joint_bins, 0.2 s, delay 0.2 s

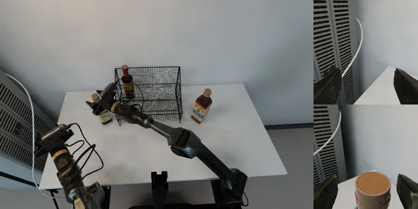R joints 56 147 -138 -1 1 -1, 416 310 227, 55 83 -12, 83 -55 0, 70. L joints 33 41 -17 -3 -15 -1, 227 451 271, 81 58 -10, 59 -81 0, 61. Camera -113 38 908, 57 -4 -82, -7 -100 0

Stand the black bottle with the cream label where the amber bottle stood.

128 93 190 126 103 129 177 128 128 128 128 128 128 158
